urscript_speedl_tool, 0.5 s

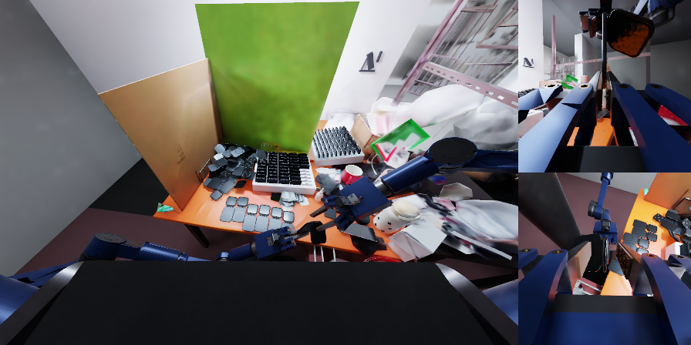R 182 432 197, -68 72 -13, -19 0 98, 37. L 157 519 195, 91 -39 17, 18 0 -98, 3. Base. Camera 682, 0 73 68, 100 0 0

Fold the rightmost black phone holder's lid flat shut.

speedl(in_tool([-0.005, -0.002, 0.010, 0.01, 0.00, 0.00]), a=5) # right
rq_move(126) # right
speedl(in_tool([0.000, 0.000, 0.000, 0.00, 0.00, 0.00]), a=5) # left
rq_move(255) # left
set_base([0.000, 0.000, 0.000])
